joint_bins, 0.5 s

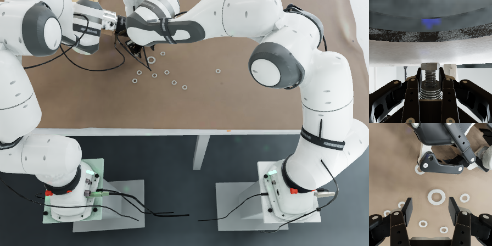R joints 35 35 18 -85 -11 118 20, 454 137 53, -2 2 -100, 59 -81 -2, 57. L joints -7 27 -7 -118 -83 117 -37, 560 106 21, 2 -92 -39, 100 1 3, 31. Camera -219 6 985, 37 -2 -93, 0 -100 2

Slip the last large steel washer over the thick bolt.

129 133 127 123 126 138 130 168 128 128 128 128 128 128 130 0
